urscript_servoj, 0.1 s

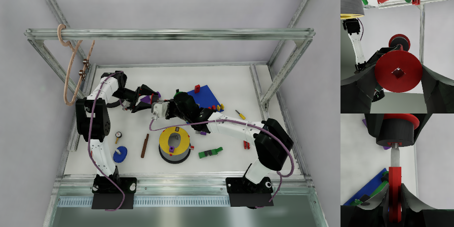R joints 51 94 64 2 7 -56, 345 39 200, 65 61 -46, 64 -11 76, 18. L joints -3 115 92 -72 60 -79, 361 119 196, -11 -86 -50, 98 -16 6, 65. Camera -167 16 969, 51 3 -86, -1 -100 -4
servoj([0.8907, 1.6324, 1.1196, 0.0321, 0.1248, -0.9737]) # right
rq_move(203) # right
servoj([-0.0563, 2.0111, 1.6131, -1.2580, 1.0509, -1.3813]) # left
rq_move(71) # left

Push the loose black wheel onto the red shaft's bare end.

servoj([0.8907, 1.6324, 1.1201, 0.0321, 0.1236, -0.9736]) # right
rq_move(244) # right
servoj([-0.0754, 1.9962, 1.5994, -1.2303, 1.0623, -1.4164]) # left
rq_move(109) # left
